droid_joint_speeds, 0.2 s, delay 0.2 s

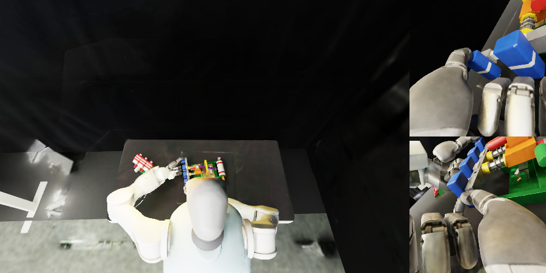R joints 33 -26 9 89 78 -3 -5, 364 114 64, 86 49 13, 44 -85 28, 0, tips -29 -94 192, -28 -96 194, -18 -76 102, 2 -77 94, 20 -85 82. L joints 65 -49 -6 76 30 -4 -14, 530 144 73, 50 -87 5, 3 -4 -100, 58, tips -54 67 199, -54 137 199, -20 77 100, 0 79 94, 18 86 83. Camera -91 25 1366, 54 -2 -84, -2 -100 1

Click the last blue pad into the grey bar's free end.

[0.00, 0.00, 0.00, 0.00, 0.00, 0.00, 0.00, 1.00, 0.000, 0.000, 0.000, 0.000, 0.000, 0.000, 0.000, 0.000, 0.000, 0.000, 0.000, 0.000, 0.000, 0.000, 0.000, -0.01, -0.05, -0.01, 0.09, -0.01, -0.02, 0.04, 0.85, 0.000, 0.000, 0.000, 0.000, 0.000, 0.000, 0.000, 0.000, 0.000, 0.000, 0.000, 0.000, 0.000, 0.000, 0.000]
